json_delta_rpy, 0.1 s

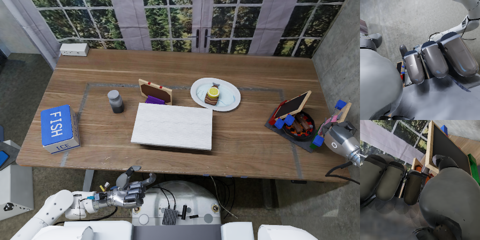R 407 -608 234, 81 -55 -21, -57 -81 -11, 8, tips -49 -151 232, -50 -168 231, -25 -143 134, -4 -144 128, 9 -151 122. L 242 106 209, 20 -44 87, -40 -85 -34, 35, tips -84 136 223, -82 179 223, -40 140 131, -21 144 128, -4 149 121. Camera -2 -2 986, 50 -2 -86, -1 -100 1

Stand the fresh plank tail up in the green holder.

{"right": {"position": {"x": -0.1, "y": 0.3, "z": -1.5}, "grip": 0.00}, "left": {"grip": 0.40}}
